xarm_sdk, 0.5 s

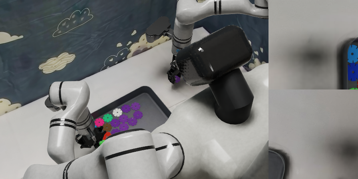R 339 -187 47, 0 0 -100, 26 -96 0, 29. L 284 176 30, 1 -14 -99, -2 -99 14, 3. Camera -178 343 1019, 47 -32 -82, -56 -83 0
right.set_servo_cartesian([339.5, -186.9, 47.5, -179.9, 0.1, 15.2])
right.set_gripper_position(402)
left.set_servo_cartesian([283.9, 175.9, 30.0, 171.8, -0.5, -1.1])
left.set_gripper_position(35)

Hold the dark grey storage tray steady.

right.set_servo_cartesian([344.2, -203.4, 27.9, -179.8, 0.1, 14.9])
right.set_gripper_position(296)
left.set_servo_cartesian([283.9, 175.8, 30.0, 171.9, -0.5, -1.1])
left.set_gripper_position(0)
